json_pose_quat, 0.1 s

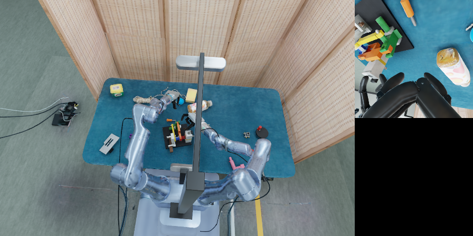R 422 20 140, -26 88 -40, 96 28 -1, 55, tips -36 93 121, -52 135 137, -52 87 95, -55 85 65, -70 83 53. L 546 76 152, -30 -50 -81, 95 -22 -21, 32, tips 22 99 117, 45 120 138, 38 76 82, 48 74 63, 62 70 51. Camera -155 32 1297, 47 2 -88, 8 -100 2
{"right": {"position": [0.422, 0.020, 0.140], "rotation": [0.440, -0.503, -0.668, -0.327], "gripper": 0.055, "thumb": [-0.036, 0.093, 0.121], "index": [-0.052, 0.135, 0.137], "middle": [-0.052, 0.087, 0.095], "ring": [-0.055, 0.085, 0.065], "little": [-0.070, 0.083, 0.053]}, "left": {"position": [0.546, 0.076, 0.152], "rotation": [0.100, 0.724, 0.617, -0.291], "gripper": 0.032, "thumb": [0.022, 0.099, 0.117], "index": [0.045, 0.120, 0.138], "middle": [0.038, 0.076, 0.082], "ring": [0.048, 0.074, 0.063], "little": [0.062, 0.070, 0.051]}}

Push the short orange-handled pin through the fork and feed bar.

{"right": {"rotation": [0.439, -0.503, -0.669, -0.327], "gripper": 0.061, "thumb": [-0.036, 0.093, 0.120]}, "left": {"position": [0.540, 0.095, 0.130], "rotation": [0.151, 0.714, 0.639, -0.241], "gripper": 0.031}}
